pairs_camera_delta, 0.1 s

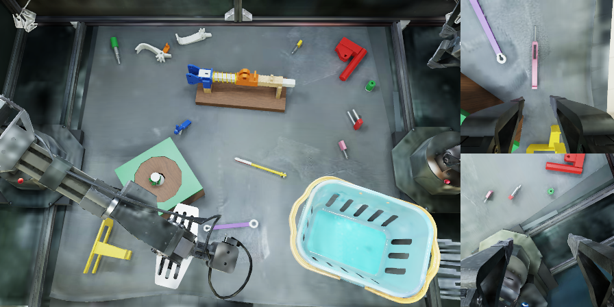R 379 -193 669, -21 18 96, 48 -84 26, 61. L -109 197 776, -4 31 95, -23 92 -31, 32. Camera 862, -2 -32 -95

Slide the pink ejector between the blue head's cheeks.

R: position x=+0 y=+0 z=+1 rotation rx=-0.3 ry=-0.1 rz=-0.2 grip=+1 | L: position x=-3 y=+3 z=+23 rotation rx=+0.1 ry=-0.1 rz=+0.1 grip=-2
